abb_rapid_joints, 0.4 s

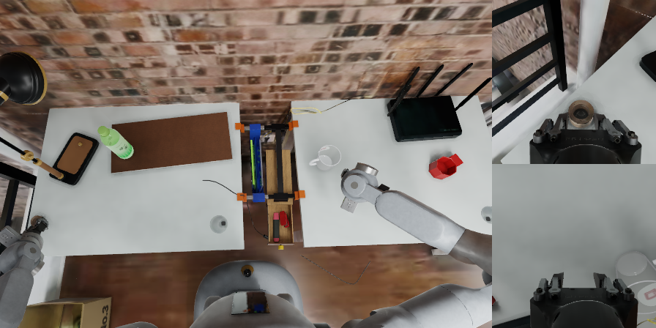R joints 19 22 -82 112 -44 6 -68, 448 -403 89, 33 -30 -89, 48 87 -11, 50. L joints 134 -17 -61 -80 -105 12 -17, 340 775 13, 48 42 -77, 66 -75 0, 40. Camera 168 5 1148, 31 -1 -95, -4 -100 0
T_ROB_R: MoveAbsJ [19.1,21.8,-81.8,112.1,-44.0,5.7,-68.4], vmax, fine, tool0;
T_ROB_R: g_MoveTo 50.0;
T_ROB_L: MoveAbsJ [133.7,-17.3,-61.1,-80.0,-105.1,11.9,-17.1], vmax, fine, tool0;
T_ROB_L: g_MoveTo 40.0;

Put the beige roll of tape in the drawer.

T_ROB_R: g_MoveTo 50.4;
T_ROB_L: MoveAbsJ [135.1,-18.7,-65.4,-81.4,-103.9,14.5,-18.1], vmax, fine, tool0;
T_ROB_L: g_MoveTo 0.0;
